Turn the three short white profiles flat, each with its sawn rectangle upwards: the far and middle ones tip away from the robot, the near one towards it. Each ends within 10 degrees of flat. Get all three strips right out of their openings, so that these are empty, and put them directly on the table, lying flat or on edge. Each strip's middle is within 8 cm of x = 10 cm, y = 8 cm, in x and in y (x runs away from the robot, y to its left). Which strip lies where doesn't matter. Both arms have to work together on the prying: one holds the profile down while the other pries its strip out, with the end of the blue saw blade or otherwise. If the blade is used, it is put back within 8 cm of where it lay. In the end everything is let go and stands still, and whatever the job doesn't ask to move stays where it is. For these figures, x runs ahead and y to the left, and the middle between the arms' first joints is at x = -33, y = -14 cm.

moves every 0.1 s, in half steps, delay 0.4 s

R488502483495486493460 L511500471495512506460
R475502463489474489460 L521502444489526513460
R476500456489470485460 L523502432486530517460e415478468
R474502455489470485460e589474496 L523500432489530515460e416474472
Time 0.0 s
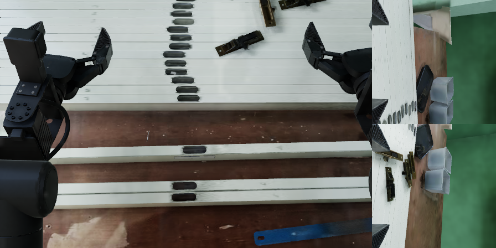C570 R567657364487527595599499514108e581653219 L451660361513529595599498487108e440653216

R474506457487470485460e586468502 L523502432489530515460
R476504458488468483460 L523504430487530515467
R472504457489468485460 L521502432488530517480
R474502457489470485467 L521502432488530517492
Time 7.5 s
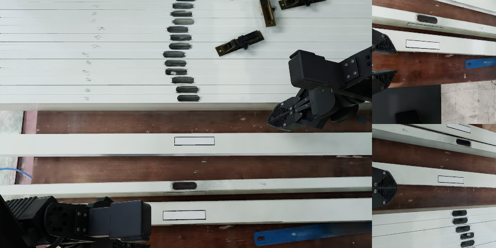C570 R538680319450586499497499600000e620619249 L483680266547588499502498400028e389615220

R490498441 L506492517494500499500
R490502441 L506494519494500499500
R488504435 L504494516490500499500
R489504443 L504494518494500499500
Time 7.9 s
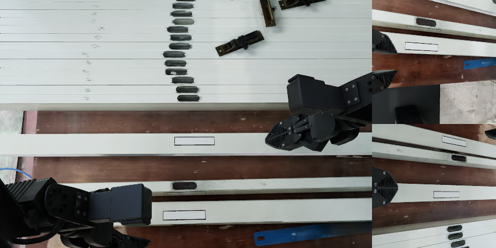C570 R536679307450586499497499600000e623619244 L483679269547588494502492400028e391617224

R495510471 L504494518492500499500
R499514492 L506494521488500499500
R502516498 L508494525490498499500
R504516500 L508496525490500499500
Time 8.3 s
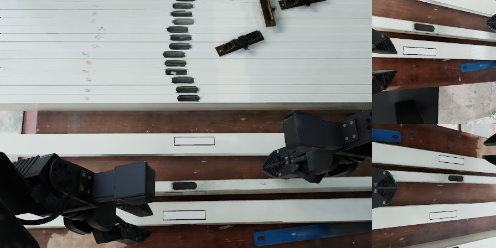C570 R534680295449586499497500600000e626619238 L484678272547588489502487401028e393619230

R503510508 L508496523488500499500
R504506516 L507496527488500499500
R506508523 L508494525488500499500
R506508525 L508496525488500499500
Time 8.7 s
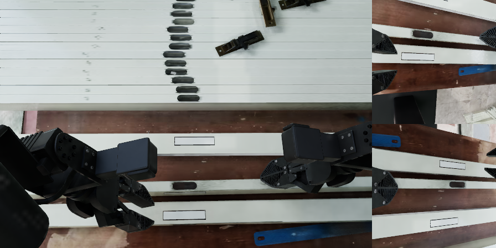C570 R534682295449586499496499600000e627619237 L485677276547586482502478402028e396620236

R504508522 L508496525488500499500
R502508518 L508496525490500501500
R498500518 L508496525490500501500
R494494518 L508498525488500499500
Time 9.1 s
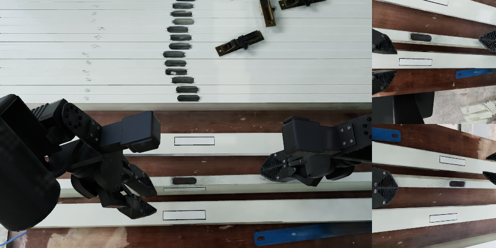C570 R534682299449586499496499600000e626620238 L486677281548584474502470405028e400621242

R493480511 L508500525488500499500
R496472504 L508500523488500499500
R496478500 L505498515494500499500
R499490494 L503498510496500500500
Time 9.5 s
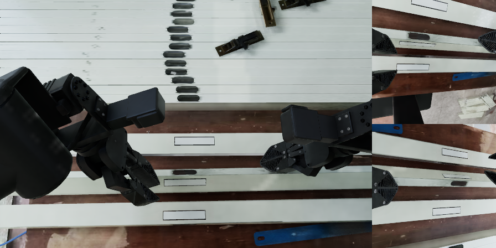C570 R535683302450586499497500600000e624620241 L487677286548582467503461408028e403620248

R499498486 L505500507
R498500482 L505500507496502500500
R500500482 L504500504
R500500484 L503500506498500500500
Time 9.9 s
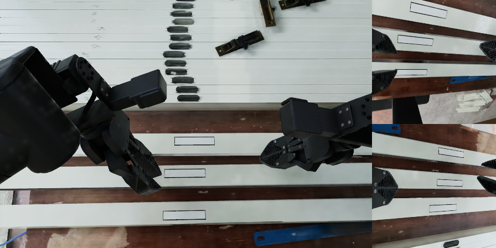C570 R534680302450586499497500600000e624620241 L487677289548580463503456410028e406620252

R499500486 L504500504
R499498486 L506498505496500500500
R499498492 L504498502e501490510
R498498496 L504498502e497490506
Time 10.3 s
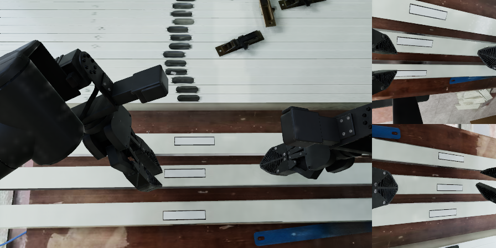C570 R534680299450586499497500600000e625619240 L487678290548579461503454411028e408620254

hold
hold
hold
hold
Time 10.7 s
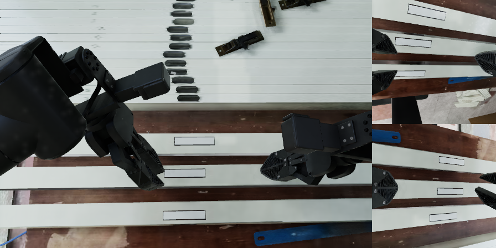C570 R534681297450586499497500600000e626619239 L488678291548578459502453412028e408619255

R498524498 L512510499
R498550496500502500500 L524520498500502498500
R501544492 L529528495
R501524492 L526532497
R504512498 L518526498
R506510499 L510520497
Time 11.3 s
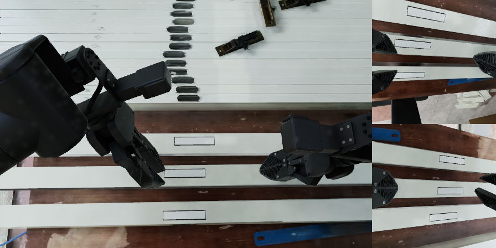C570 R534685297449586500498499600000e626620238 L490679291548578459502453412028e409620256

R508510499 L500520498
R510514499 L494520497
R510512499 L492520497
R510512499 L490524497
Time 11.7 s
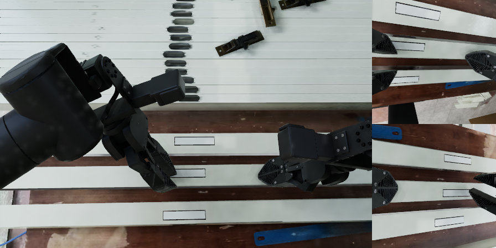C570 R534688296449586499497499600000e625621236 L494684291548578459502453412028e412623256

R510512499 L488522497
R510512499 L486520495
R510512499 L482518496
R508512499 L480518496
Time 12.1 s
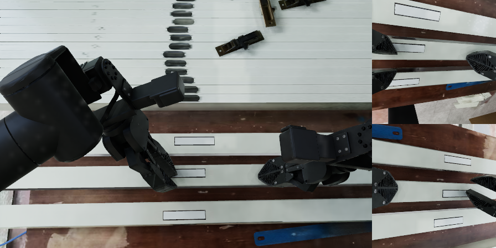C570 R534688296448586499497499600000e626621236 L494685291549577459499453412026e412623256

R508512499 L480518496
R510512499 L482516496
R510512499 L478516496
R510512499 L476516496499498506500
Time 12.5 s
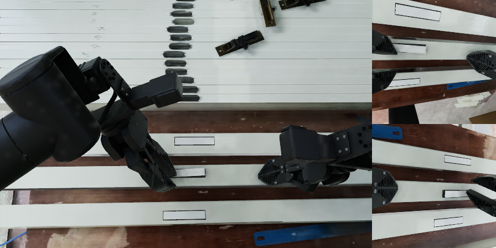C570 R534687296448586499497499600000e626621236 L493686291549577459499453412026e412623255

R510512499 L486500497499498506500
R510512499 L498484498497496506500
R510512499 L508478499
R510512499 L520474500
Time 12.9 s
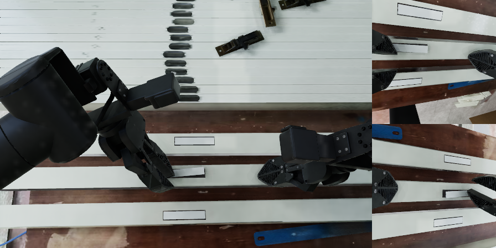C570 R534687296448585499497499600000e626621236 L492686291549577459498454411026e411623255

R510512499 L532484505514502499500
R510512499 L535496511528502499500
R510512499 L537502510532502499500
R510512499 L538506506532502499500
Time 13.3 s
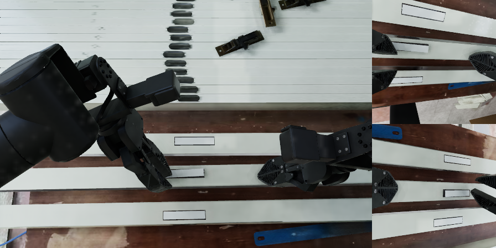C570 R534687296448585499497499600000e626621236 L493682290548578459502453412026e411622255

R510512499 L538506506532502499500
R510512499 L536508503530502499500
R510512499 L524504498516500500500
R510512499 L520506496512500499500
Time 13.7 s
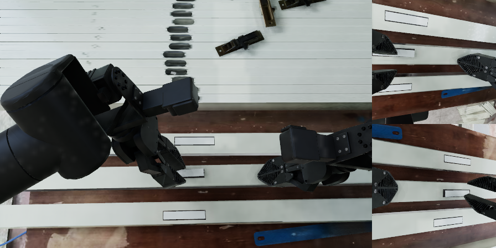C570 R534687296448585499497499600000e626621236 L499683294547586478502474403027e412624254

R510512499 L520508506518500500500
R510512499 L520510498516502500500
R510512499 L516506496512502499500
R510512499 L511508495
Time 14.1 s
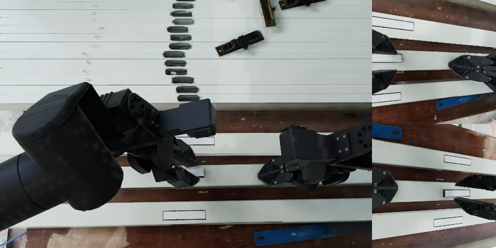C570 R534687296448585499497499600000e626621236 L504684296547588493502491400027e413628252

R510512499 L505512494
R510512499 L502516496
R510512499 L500516498
R510512499 L500510498
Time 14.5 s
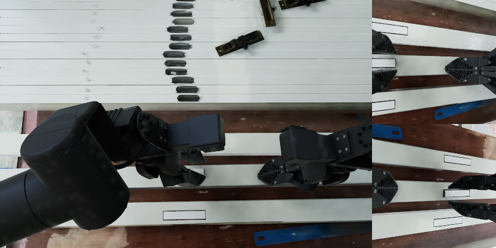C570 R534687296448585499497499600000e626621236 L507686296547588501502500400027e413629250

R510512499 L502506500
R510512499 L502502500
R510512499
R510512499
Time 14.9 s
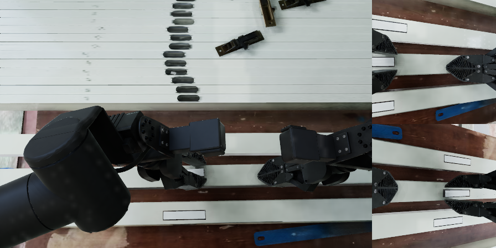C570 R534687296448585499497499600000e626621236 L507688296547588501501500400027e414630249

R510512499
R510512499
R510512499
R510512499
R510512499 L500502498500500502472
R510512499 L500502498500500502472
R510512499 L498502502500500500482
R510512499 L496498500498500500488
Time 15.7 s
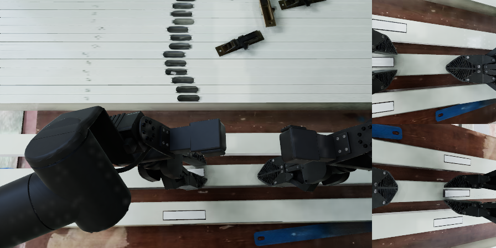C570 R534687296448585499497499600000e626621236 L507688296547588501501500400027e414630249

R510512499 L496496500498500500488
R510512499 L496498500500500500488
R510512499 L498494498
R510512499 L498488498
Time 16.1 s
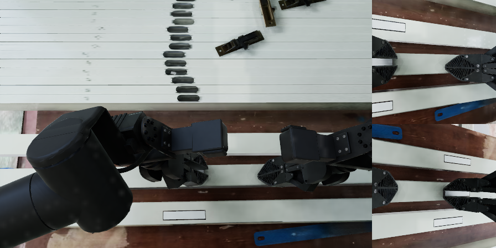C570 R534687296448585499497499600000e626621236 L508688296547588501501500400013e414630249

R510512499 L500480498
R510512499 L500472500
R510512499 L494458501
R510512499 L488448503
R510512499 L490466503
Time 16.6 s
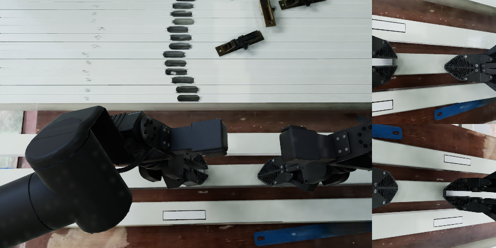C570 R534687296448585499497499600000e626621236 L507686296547588500501500400013e414629250

R510512499 L498486504
R510512499 L500496500
R510512499 L500496500
R510512499 L500496500
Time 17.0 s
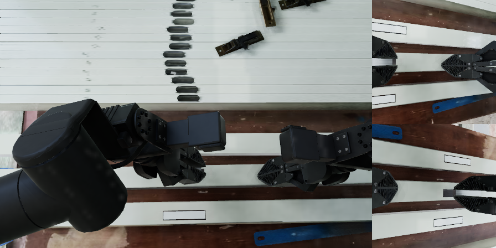C570 R534687296448585499497499600000e626621236 L506679296547588501501500400013e412627251

R510512499 L500496500
R510512499
R510512499
R510512499
R510512499
R506504499 L475492514501500494490
R502494500500500500500 L449486529499500490490
R498488502 L434490538499496490490
R499484494 L440494540501498488490
R497482486 L440496542499498488490
R500484484 L440498542499498490490
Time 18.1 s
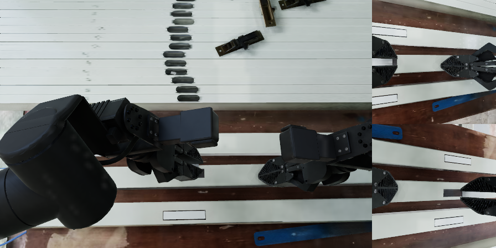C570 R535687296449586499497499600000e626621236 L502677298551586500500500400013e408626248

R498488480 L439500544501498488490
R498490476 L439504546499498488490
R498492474 L439506546499498490490
R500496474498500498500 L445516545499498488490
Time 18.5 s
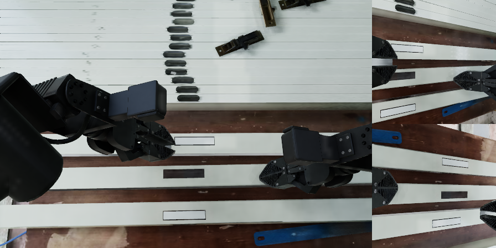C570 R534684294448586499497499600000e627619235 L490675306558581500500500400013e401622242

R500498476 L450524539499498488490
R498496480 L457526532499498490490
R500498484 L474518524499498494490
R500500482 L487524511
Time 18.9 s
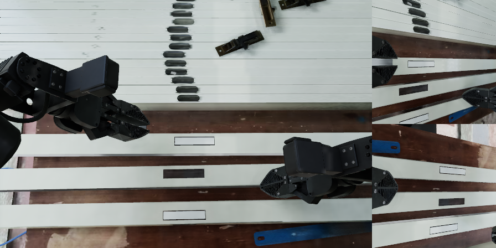C570 R534683289449586499497499600000e628618233 L479675315566575500499500400013e398621240

R500500480 L500526502
R498500480 L502528500
R500500484 L502526498
R500502484 L500520498
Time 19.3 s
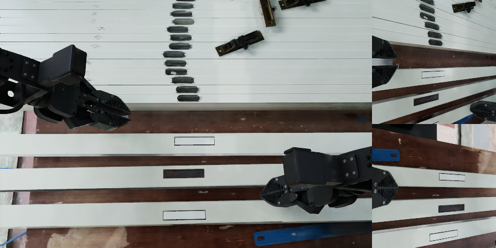C570 R534682286449586499497499600000e629618232 L473680320569572500501500400013e399622240

R499506486498502500500 L500516498
R499506486 L502514498
R499506486 L502514498
R499506486 L502514498
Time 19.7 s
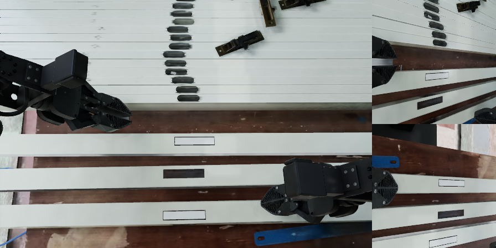C570 R534682283449586499497499600000e630617230 L473684320569572500501500400013e400623240

R499502492 L502510500
R498500496 L502506500
R498498500
hold
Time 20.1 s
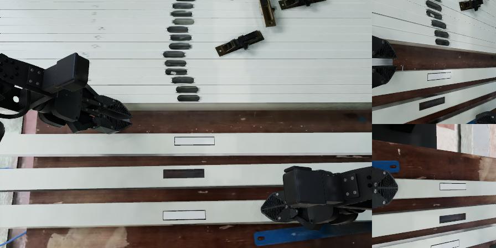C570 R534684280449586499498500600000e631617229 L473686320569572500501500400013e401623240

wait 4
L500500500500500500515
L500500500500500500515
L500500500500500500513
L500500500500500500506
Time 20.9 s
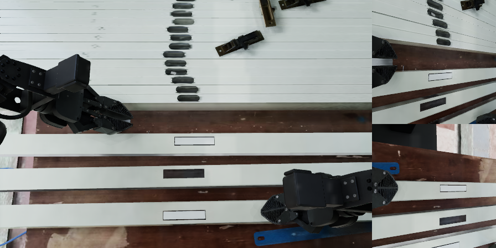C570 R534684280449586499498500600000e631617229 L473686320569572500501499400013e401624240

hold
hold
hold
hold
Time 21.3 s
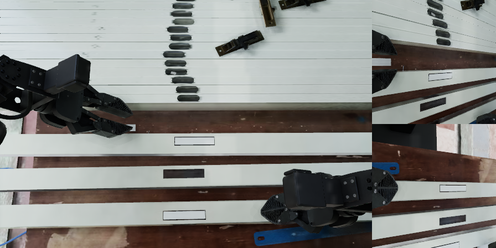C570 R534684280449586499498500600000e631617229 L473686320569572500501499400027e401624240

L500486500
L500472500
L506464475494502503500
L513462449485502509500
L517466445485504509500
L518476441485504509500
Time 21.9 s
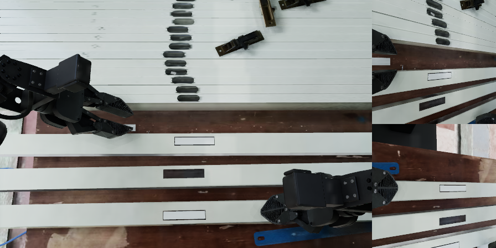C570 R534684280449586499498500600000e631617229 L473685320569572500501499400027e400623240

L516484433483502510500
L516486433483504510500
L518490433483504508500
L519494431483504508500
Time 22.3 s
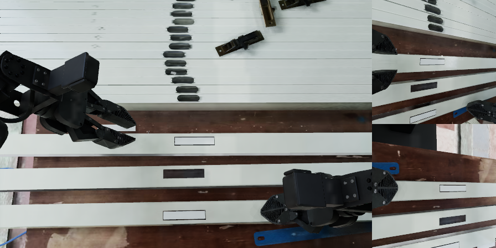C570 R534684280449586499498500600000e631617229 L476679309565576491500488401027e398620239

L517494431483504510500
L519496431483504510500
L521498432483504508500
L520500438483502506500
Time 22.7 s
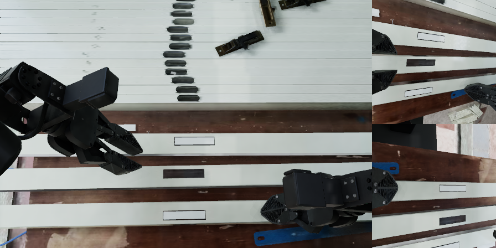C570 R534684280449586499498500600000e631617229 L480677295559578480500475403027e397619239

L514498461489502505500
L513502469491502505500
L513508471491502505500
L515508471492502503500
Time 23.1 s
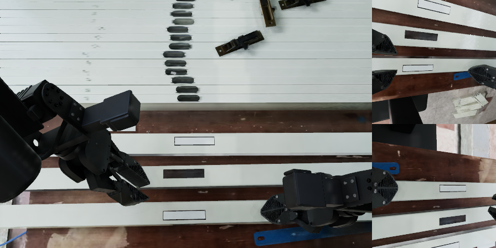C570 R534684280449586499498500600000e631617229 L483677282553579469501463407027e398619241

L512506477494502503500
L510504483
L507502485496502502500
L505504486
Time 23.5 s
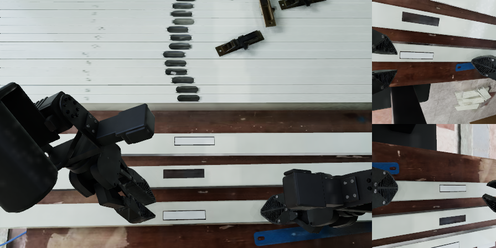C570 R534684280449586499498500600000e631617229 L486679276550578464501457410027e399620242

L505504486496500502500
L505504486496500504500
L505502488
L505498494
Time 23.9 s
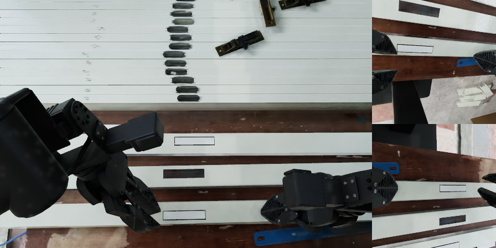C570 R534684280449586499498500600000e631617229 L487680273549578461501455411027e401621243

hold
hold
hold
hold
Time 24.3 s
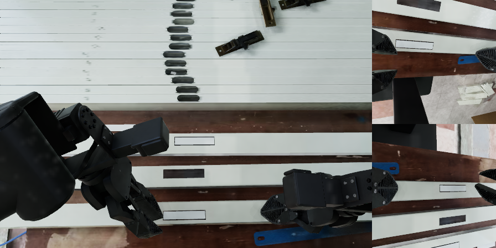C570 R534684280449586499498500600000e631617229 L488681271548578459502453412027e402622244

R500510500 L510502501
R500520500 L522504500
R502522500 L526510500
R502518498 L522516502
R506514499 L514518501
R508512499 L506516501
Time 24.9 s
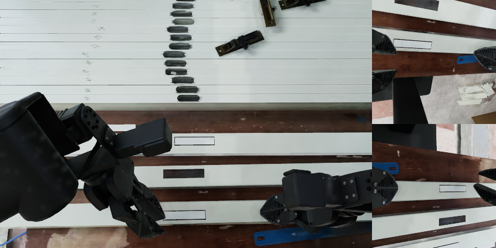C570 R534685280449586499498500600000e631617228 L490681271548578460501453412027e403623244

R510512499 L498518500
R512514501 L494520497
R512512501 L492520497
R512512501 L488522499
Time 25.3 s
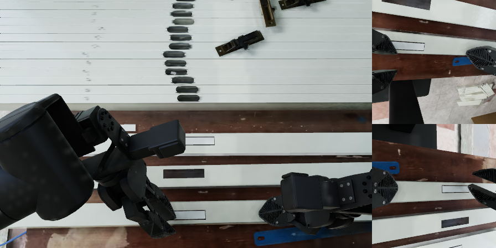C570 R534687279448586499497500600000e630617228 L494684271548578460501454411027e406625246

R512512499 L486520499
R512512499 L484518498
R512512501 L480518498498496504500
R512512501 L478518498498496504500
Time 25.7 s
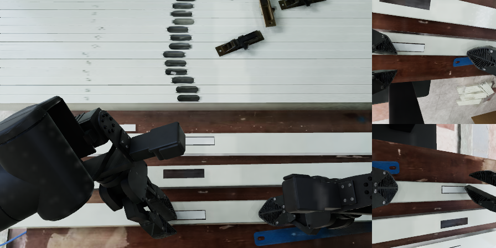C570 R534687279448585499496499600000e631617227 L494685271548577459499454411027e406626245

R512512499 L476518498497496506500
R512512499 L480514498497496506500
R512512501 L478514498498496504500
R512512501 L476514500498496504500
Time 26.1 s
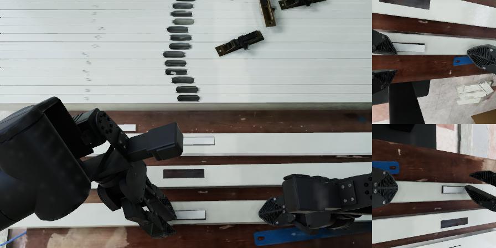C570 R534687279448585499497499600000e631617227 L493686271549577459499454411026e405625244

R512512499 L486500499497496506500e493488505
R514512499 L496484500497496506500
R514512501 L506478501
R512512501 L518474502
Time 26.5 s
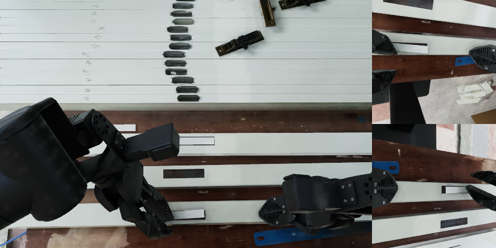C570 R533687279448585499496499600000e631617227 L492685271549577459498454411026e404625244

R512512499 L529484507514502499500
R514512501 L533496513528500501500
R514512501 L535502509532500499500
R512512499 L536504505530502499500
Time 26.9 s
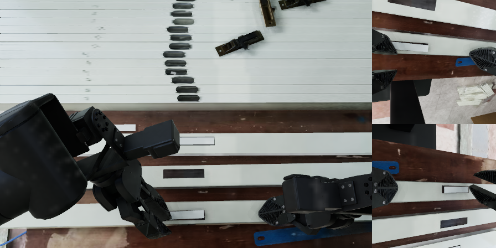C570 R533687279448585499497499600000e631617227 L493682271548578459502453412027e405624245

R512512499 L534506505530502501500
R514512501 L534508503528502501500
R514512501 L522504496516502500500
R512512499 L516506496514502499500
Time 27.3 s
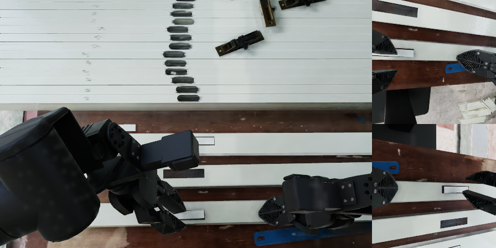C570 R533687279448585499497499600000e631617227 L499682275547586479502475403027e407627245

R512512499 L516510506518500500500
R514512501 L518510498514500499500
R514512501 L514506497510500499500
R512512499 L507508495
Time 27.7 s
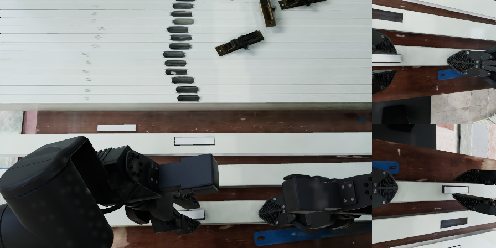C570 R533687279448585499497499600000e631617227 L504684277547588494502492400027e409630244

R512512501 L502514496e496496502
R514512501 L500516498e496496502
R514512501 L494516503
R512512501 L496512502
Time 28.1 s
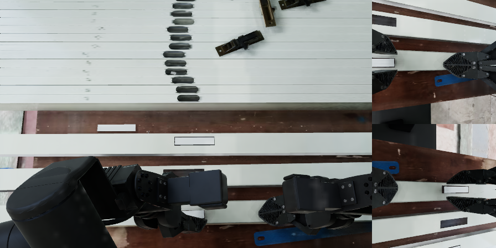C570 R533687279448585499497499600000e631617227 L507685277547588501502500400027e409631243

R512512501 L496506498
R514512501
R514512501
R512512501
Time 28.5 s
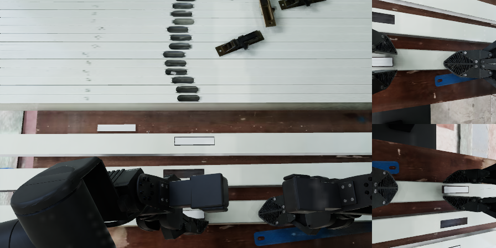C570 R533687279448585499497499600000e631617227 L507688277547588501502500400027e409631242

R512512501
R514512501
R514512501
R512512501
R512512501 L498502500500500500472
R514512501 L500502500500500500472
R514512501 L498502502500500502482
R512512501 L498502500500500502488
R512512499 L498502500500500500488
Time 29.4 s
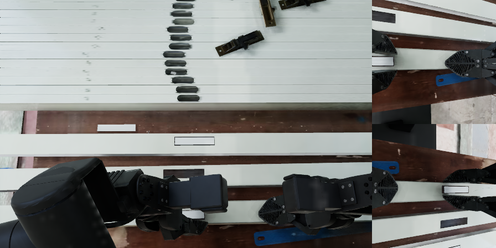C570 R533687279448585499497499600000e631617227 L507688276548588500502500400018e409631242

R514512501 L498502500500500500488
R512512501 L500498500
R512512499 L502494500
R514512501 L502482500
